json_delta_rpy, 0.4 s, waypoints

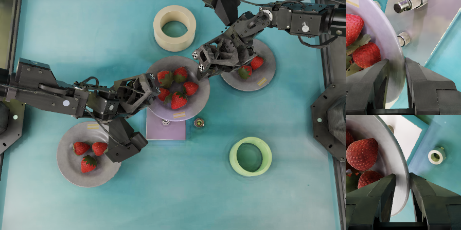R 88 -83 123, -24 49 -84, 34 -77 -55, 12. L 29 47 120, 24 -51 -83, -31 77 -56, 13. Camera -161 -4 793, 22 -1 -97, 1 -100 1

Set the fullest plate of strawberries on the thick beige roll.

{"right": {"position": {"x": 119.9, "y": -1.5, "z": -2.1}, "rotation": {"roll": 0.2, "pitch": -0.2, "yaw": -18.6}, "grip": 0.00}, "left": {"position": {"x": 161.9, "y": -1.7, "z": 11.7}, "rotation": {"roll": -3.4, "pitch": 0.4, "yaw": -17.8}, "grip": 0.00}}
